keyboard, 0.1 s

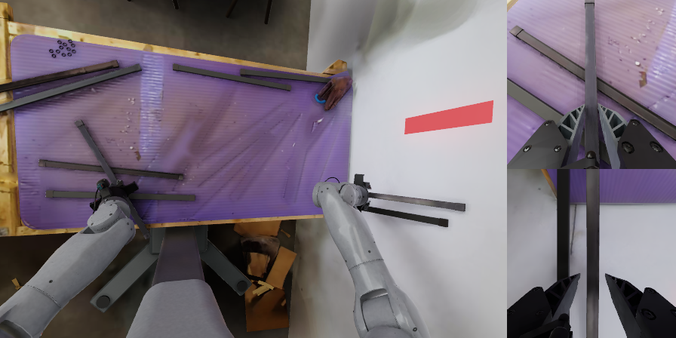R 632 721 -106, 89 45 -5, 6 0 100, 39. L -212 941 -66, -20 91 38, 88 0 47, 20. Camera 967, 28 96 -2, 96 -28 0

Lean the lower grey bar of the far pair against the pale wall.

R> a2 r1 x1 L> r2 x20
